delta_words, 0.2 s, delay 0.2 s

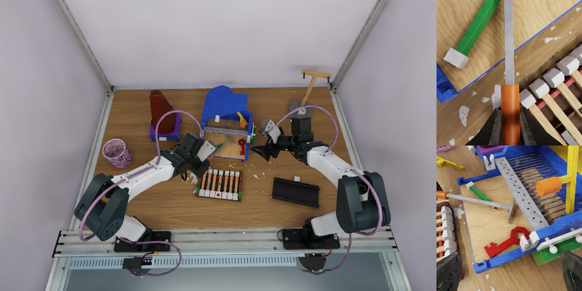R 147 817 487, -77 51 39, 46 2 89, 80. L -60 885 425, 37 85 39, 72 0 -69, 14. Camera 968, -1 87 50, 100 1 0

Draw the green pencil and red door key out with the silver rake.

R right 0 L right 15 up 3 away 37 ccw 1 close 14
